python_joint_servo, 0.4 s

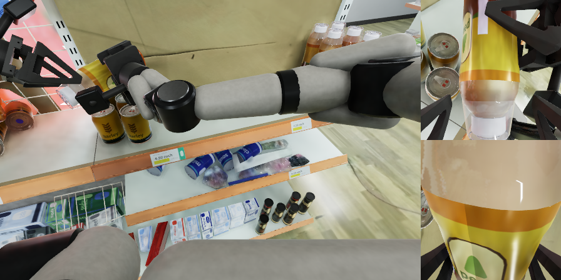R joints -69 2 -79 -102 -30 50 -11, 506 274 201, 75 64 -18, 3 23 97, 68. L joints 40 98 91 -106 71 76 -77, 431 342 217, 36 -68 -64, -58 -70 41, 83. Torso joints 621. Base. Camera 61 59 422, 70 1 -71, 0 -100 -2
right.servo_j([-1.208, 0.032, -1.378, -1.779, -0.517, 0.876, -0.185])
right.gripper.move(0.068)
left.servo_j([0.691, 1.705, 1.582, -1.844, 1.237, 1.329, -1.349])
left.gripper.move(0.083)
torso.move(0.621)
base.move(0.000, 0.000, 0.000)

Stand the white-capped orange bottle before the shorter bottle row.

right.servo_j([-1.075, 0.142, -1.324, -1.856, -0.504, 0.925, -0.057])
right.gripper.move(0.051)
left.servo_j([0.696, 1.619, 1.657, -1.888, 1.007, 1.371, -1.590])
left.gripper.move(0.084)
base.move(0.000, 0.000, 0.001)
